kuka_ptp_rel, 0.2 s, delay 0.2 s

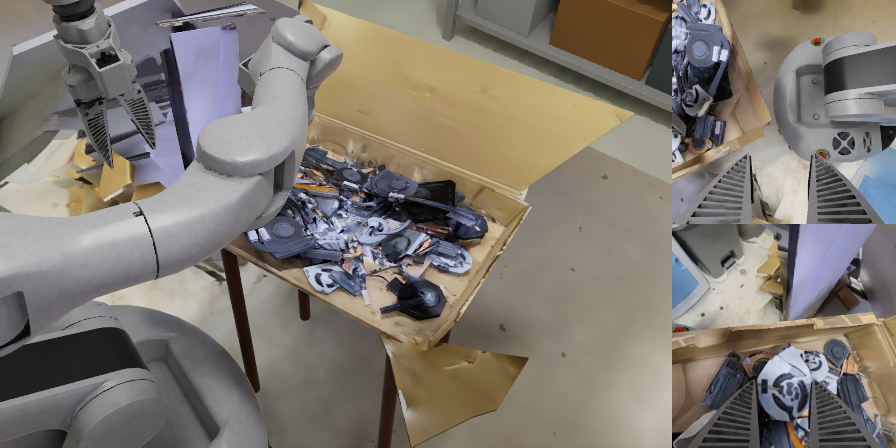R joints 28 -4 -97 -60 29 -34 56, 523 146 82, -5 35 -94, 98 21 2, 58. L joints -39 87 89 -157 -32 67 -60, 300 184 202, 0 -21 -98, -100 1 0, 63. Camera 89 -711 1124, 34 50 -79, 83 -56 0

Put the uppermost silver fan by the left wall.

R: PTP_REL {A1 -0.47, A2 0.39, A3 -0.14, A4 1.08, A5 -0.24, A6 0.73, A7 -0.04}
R: GRIP(17.3)
L: GRIP(64.3)
